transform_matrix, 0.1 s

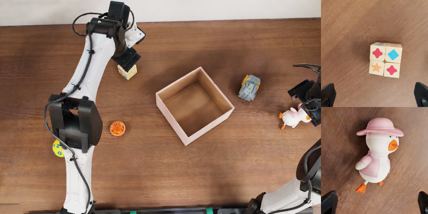R 314 -431 117, 4 -14 -99, -89 -45 2, 83. L 521 146 124, 31 2 -95, -64 -74 -22, 80. Camera 20 16 901, 37 0 -93, -3 -100 -1
right matrix: 0.450 -0.892 0.045 0.314 -0.882 -0.451 -0.136 -0.431 0.141 0.022 -0.990 0.117; gripper: 0.083
left matrix: 0.707 -0.636 0.309 0.521 -0.673 -0.739 0.019 0.146 0.216 -0.221 -0.951 0.124; gripper: 0.080

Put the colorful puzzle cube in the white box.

right matrix: 0.450 -0.892 0.052 0.315 -0.881 -0.452 -0.137 -0.431 0.146 0.016 -0.989 0.119; gripper: 0.082
left matrix: 0.702 -0.655 0.281 0.523 -0.686 -0.727 0.021 0.142 0.191 -0.207 -0.960 0.106; gripper: 0.079
